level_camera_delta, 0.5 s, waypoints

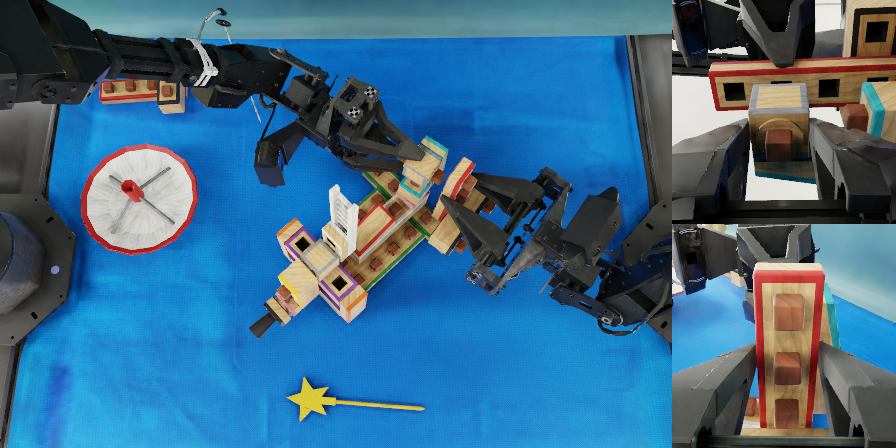R 131 647 241, -79 1 61, 61 2 79, 31. L 72 646 278, 80 0 -61, 0 100 1, 31. Camera 791, -2 95 30, 100 2 0

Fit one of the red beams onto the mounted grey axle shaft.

R498500500500500500469 L500500499501500501469
